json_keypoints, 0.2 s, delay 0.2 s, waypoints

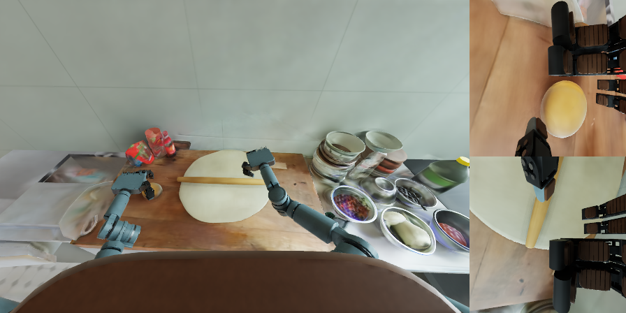R 591 -98 97, -4 -13 -99, -97 24 1, 69, tips -74 -66 114, -89 -143 119, -69 -160 116, -14 -82 62, 5 -92 53. L 502 429 42, -11 2 -99, 86 50 -9, 109, tips -76 58 117, -102 180 109, -78 194 105, -12 82 61, 8 91 52. Base. Camera 60 2 717, 71 -1 -71, 0 -100 0
{"right": {"points": [596.4, -82.4, 215.6, 634.5, -108.4, 96.2, 548.4, -86.9, 97.1], "thumb": [-74.3, -65.6, 114.0], "index": [-89.4, -143.2, 118.9], "middle": [-68.5, -160.2, 116.0], "ring": [-14.2, -81.7, 61.9], "little": [5.4, -92.0, 53.0]}, "left": {"points": [515.1, 426.3, 161.5, 557.4, 460.6, 36.5, 445.7, 396.5, 48.1], "thumb": [-76.5, 58.4, 116.8], "index": [-101.7, 180.3, 108.6], "middle": [-77.7, 193.5, 104.6], "ring": [-12.0, 82.2, 60.9], "little": [8.3, 91.3, 52.4]}, "base": [0.0, 0.0, 0.000]}

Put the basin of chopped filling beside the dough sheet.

{"right": {"points": [596.6, -82.3, 214.6, 635.9, -110.1, 95.5, 547.1, -87.3, 96.2], "thumb": [-74.2, -66.1, 113.6], "index": [-89.2, -142.7, 118.9], "middle": [-68.3, -159.7, 116.1], "ring": [-14.2, -81.6, 61.7], "little": [5.4, -91.9, 52.8]}, "left": {"points": [515.4, 426.1, 185.5, 558.6, 461.2, 60.4, 444.6, 395.9, 72.2], "index": [-101.6, 180.1, 108.7], "middle": [-77.6, 193.3, 104.7], "ring": [-12.1, 82.3, 61.0], "little": [8.3, 91.5, 52.9]}}
